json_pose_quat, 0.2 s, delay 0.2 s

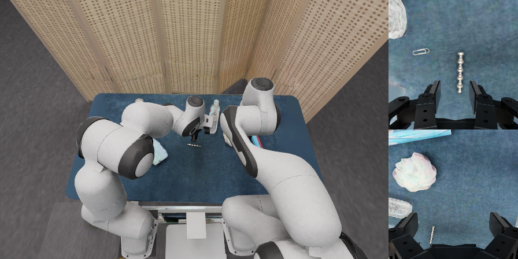R 334 -245 319, 2 -1 -100, -100 -3 -2, 85. L 429 -40 102, 0 0 -100, -99 17 0, 35. Camera -91 -20 1121, 49 -1 -87, -3 -100 0
{"right": {"position": [0.334, -0.245, 0.319], "rotation": [0.002, -0.717, 0.697, -0.010], "gripper": 0.085}, "left": {"position": [0.429, -0.040, 0.102], "rotation": [0.001, 0.644, -0.765, -0.002], "gripper": 0.035}}

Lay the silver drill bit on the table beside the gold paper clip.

{"done": true}
